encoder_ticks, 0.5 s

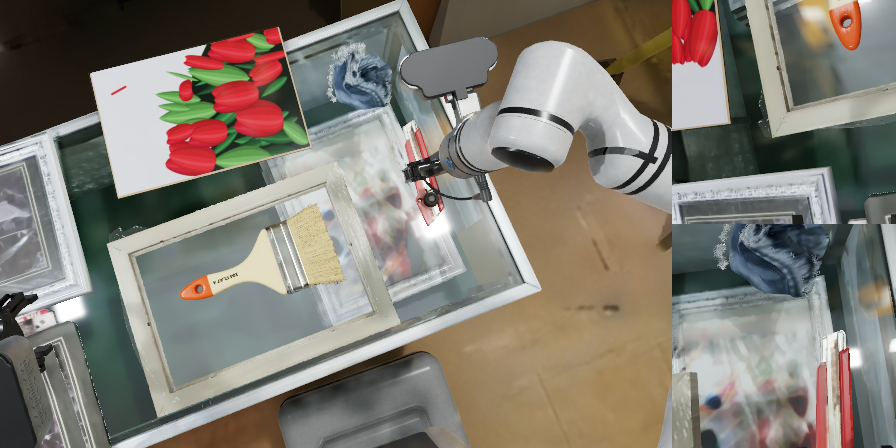R joints 81 53 -132 -79 100 92 55, 399 -200 72, 18 -1 -98, -8 -100 -1, 51. L joints -34 -35 85 94 -100 -93 74, 376 336 132, 41 -9 -91, -88 20 -42, 62. Camera 248 1 755, 18 -7 -98, -36 -93 0
2969,2655,544,1145,3183,3098,2670,51,1656,1645,3016,3120,909,989,2887,62

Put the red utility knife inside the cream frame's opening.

2964,2651,545,1144,3181,3094,2678,52,1656,1645,3016,3120,909,989,2887,62
